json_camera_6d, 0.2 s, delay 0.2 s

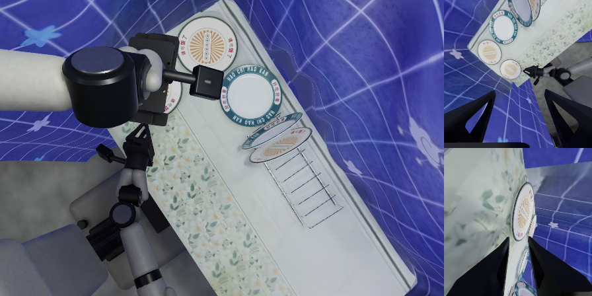R -214 -53 959, 10 -86 50, 4 -50 -86, 33. L -107 -102 581, 1 4 100, -15 99 -4, 89. Camera 996, 0 -5 -100
{"right": {"position": [-0.214, -0.053, 0.959], "rotation": [-0.994, -0.104, 0.017, 0.037, -0.502, -0.864], "gripper": 0.033}, "left": {"position": [-0.107, -0.102, 0.581], "rotation": [0.989, 0.150, -0.012, -0.151, 0.988, -0.038], "gripper": 0.089}}

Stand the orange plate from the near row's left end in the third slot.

{"right": {"position": [-0.214, -0.058, 0.962], "rotation": [-0.994, -0.104, 0.016, 0.038, -0.500, -0.865], "gripper": 0.034}, "left": {"position": [-0.106, -0.100, 0.579], "rotation": [0.989, 0.150, -0.012, -0.151, 0.988, -0.038], "gripper": 0.089}}
